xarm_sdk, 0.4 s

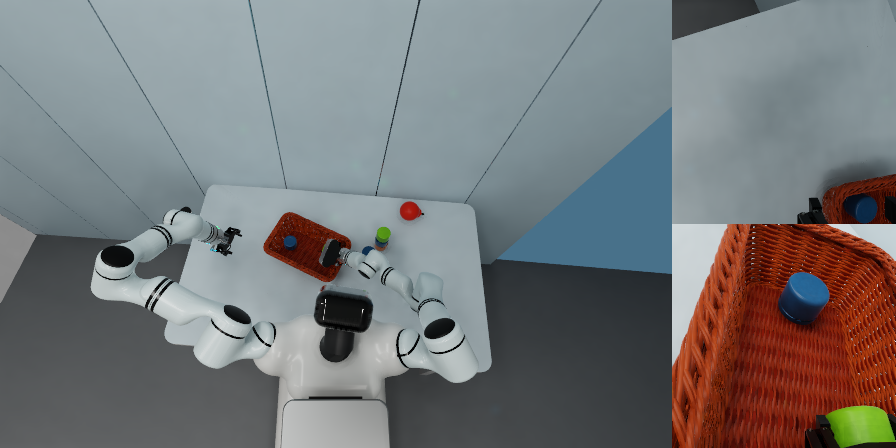R 429 51 41, 46 46 -76, 88 -34 32, 50. L 350 369 233, 27 -13 -96, 86 -41 30, 61. Camera -123 7 1336, 46 1 -89, 6 -100 2
right.set_servo_cartesian([429.4, 51.2, 41.0, 156.8, -34.4, 82.5])
right.set_gripper_position(691)
left.set_servo_cartesian([350.2, 369.3, 233.4, 162.8, -0.2, 64.4])
left.set_gripper_position(832)

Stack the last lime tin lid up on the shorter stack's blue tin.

right.set_servo_cartesian([408.5, 57.8, 89.2, 157.2, -34.0, 82.0])
right.set_gripper_position(125)
left.set_servo_cartesian([350.4, 369.4, 233.5, 162.8, -0.2, 64.4])
left.set_gripper_position(850)
